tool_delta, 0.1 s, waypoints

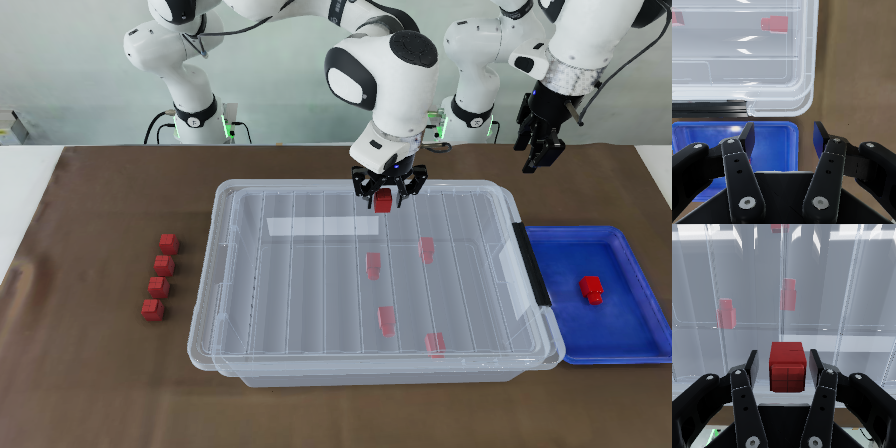R 113 689 564, -1 100 1, -100 -1 -5, 56. L 365 582 589, 0 100 0, -2 0 100, 56. Camera 886, 2 80 59, 100 -3 0

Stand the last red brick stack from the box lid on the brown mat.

R500505499501501500499 L501499500499500501499
